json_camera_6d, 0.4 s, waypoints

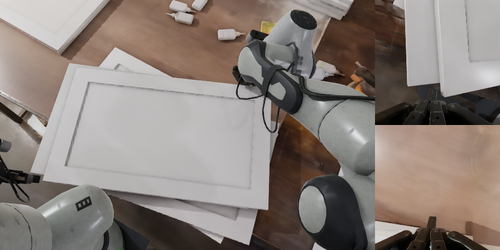R 185 -134 1039, -23 33 92, 96 23 16, 0. L -444 157 896, 45 24 86, 89 2 -46, 1. Camera 955, 0 -37 -93
{"right": {"position": [0.185, -0.134, 1.039], "rotation": [0.156, -0.918, 0.365, 0.960, 0.229, 0.164], "gripper": 0.000}, "left": {"position": [-0.444, 0.157, 0.896], "rotation": [0.130, -0.971, 0.199, 0.885, 0.024, -0.465], "gripper": 0.001}}

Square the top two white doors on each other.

{"right": {"position": [0.209, -0.096, 1.032], "rotation": [0.221, -0.898, 0.380, 0.945, 0.294, 0.144], "gripper": 0.000}, "left": {"position": [-0.437, 0.162, 0.931], "rotation": [0.216, -0.951, 0.221, 0.867, 0.083, -0.491], "gripper": 0.000}}
